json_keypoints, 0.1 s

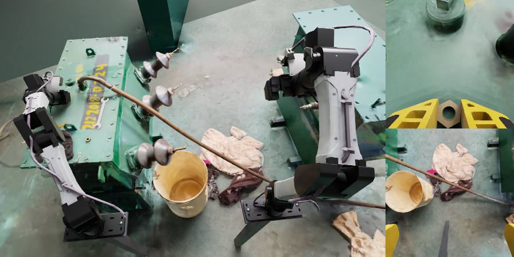R 270 -352 309, 47 -1 -88, 0 -100 1, 94. L 622 550 13, 70 -4 -71, -6 -100 1, 19. Camera -193 -22 836, 56 -4 -83, -9 -100 -2
{"right": {"points": [212.7, -350.3, 414.2, 269.8, -294.6, 308.0, 269.4, -408.6, 309.2]}, "left": {"points": [538.1, 555.0, 98.2, 621.4, 530.5, 13.1, 623.5, 569.0, 12.9]}}

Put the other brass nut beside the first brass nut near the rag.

{"right": {"points": [212.7, -350.3, 414.3, 269.8, -294.6, 308.0, 269.4, -408.6, 309.3]}, "left": {"points": [537.9, 554.9, 106.0, 621.2, 539.4, 20.4, 622.3, 559.4, 20.2]}}
